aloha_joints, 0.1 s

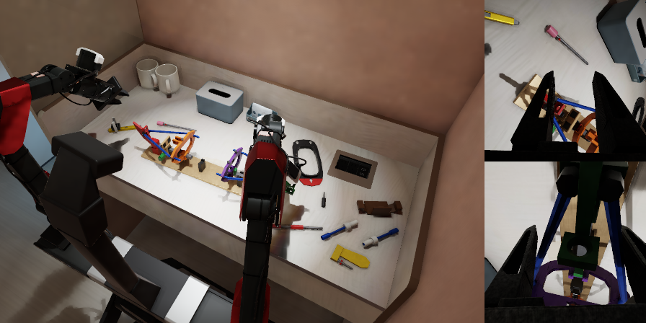R joints 23 127 -110 60 6 106, 383 -145 81, 20 19 -96, -97 -10 -22, 65. L joints 0 91 -73 31 -3 -57, 346 343 199, 70 4 -71, 62 -52 59, 30. Camera -192 -428 854, 57 35 -74, 52 -85 0
[0.005, 1.593, -1.268, 0.538, -0.054, -0.996, 0.29, 0.402, 2.215, -1.918, 1.043, 0.111, 1.857, 0.64]

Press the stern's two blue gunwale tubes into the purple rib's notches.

[0.005, 1.593, -1.268, 0.538, -0.054, -0.996, 0.29, 0.402, 2.215, -1.918, 1.043, 0.111, 1.857, 0.52]
